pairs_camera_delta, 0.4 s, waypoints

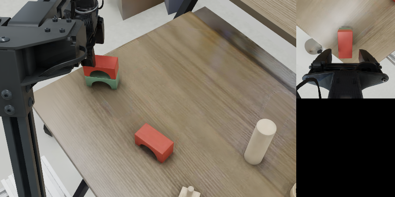R -96 -89 676, 1 63 78, -15 77 -62, 52. Camera 576, 0 -61 -80

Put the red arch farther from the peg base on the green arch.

position x=-1 y=-12 z=-12 rotation rx=+1.3 ry=+0.0 rz=+0.1 grip=+1
